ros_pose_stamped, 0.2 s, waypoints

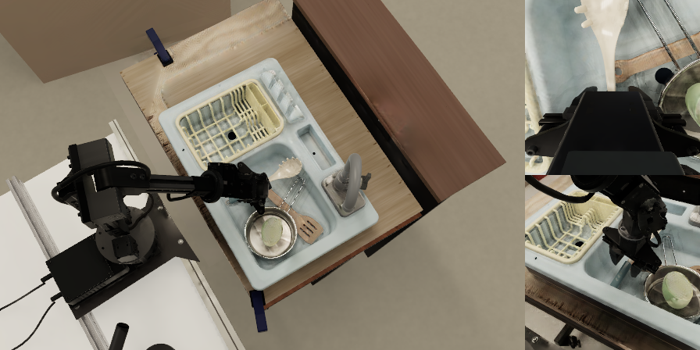R 242 -38 62, 18 20 -96, -14 -97 -22, 30. Camera 110 -278 1031, 16 25 -96, 84 -54 0
pose: {position: {x: 0.2417, y: -0.0380, z: 0.0624}, orientation: {x: -0.988, y: 0.079, z: -0.084, w: 0.106}}
gripper: {position: 0.0303}

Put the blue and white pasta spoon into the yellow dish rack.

pose: {position: {x: 0.2430, y: -0.0367, z: 0.0548}, orientation: {x: -0.989, y: 0.065, z: -0.080, w: 0.105}}
gripper: {position: 0.0291}
